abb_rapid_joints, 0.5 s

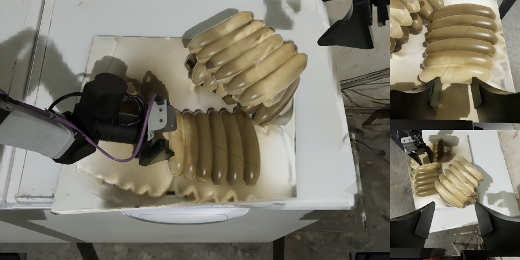R joints 8 106 100 -58 -53 -57, 391 -222 304, 15 83 -54, 98 -18 0, 87. L joints -41 123 48 39 40 24, 266 34 50, 4 -89 -45, -100 -5 1, 57. Camera -3 1 773, 38 -2 -93, 0 -100 2
T_ROB_R: MoveAbsJ [8.4,105.7,100.4,-58.1,-52.8,-57.3], vmax, fine, tool0;
T_ROB_R: g_MoveTo 87.0;
T_ROB_L: MoveAbsJ [-41.4,123.1,48.4,39.1,39.8,24.1], vmax, fine, tool0;
T_ROB_L: g_MoveTo 57.1;

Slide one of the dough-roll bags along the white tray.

T_ROB_L: MoveAbsJ [-41.2,119.6,46.6,40.0,42.2,23.5], vmax, fine, tool0;
T_ROB_L: g_MoveTo 58.5;
